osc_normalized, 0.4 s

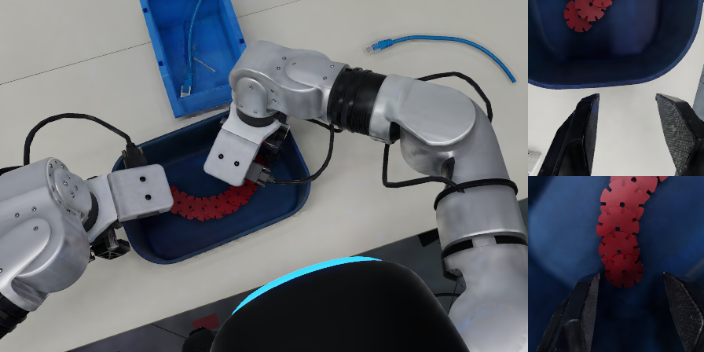R 303 -33 32, -14 14 -98, 70 72 0, 46. L 242 149 97, 0 -12 -99, -100 -1 1, 42. Camera 75 26 693, 28 -10 -96, -32 -95 0

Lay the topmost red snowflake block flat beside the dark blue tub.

[-0.001, 0.004, -0.048, 0.000, 0.000, 0.000, -0.09, 0.000, 0.000, 0.000, 0.000, 0.000, 0.000, 0.04]
